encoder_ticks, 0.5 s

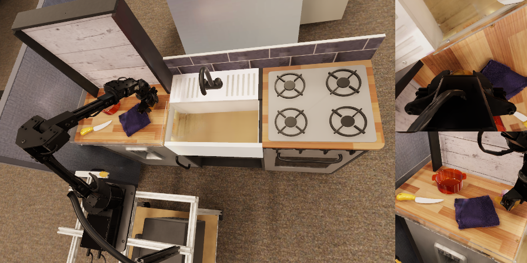R joints -22 19 16 14 52 87, 328 -104 45, 9 14 -99, -88 47 -2, 34. Camera -1 -501 700, 31 30 -90, 10 -96 -28
1798,2267,2231,2206,2643,3035,34

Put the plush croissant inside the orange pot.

1813,2257,2224,2185,2659,3040,0
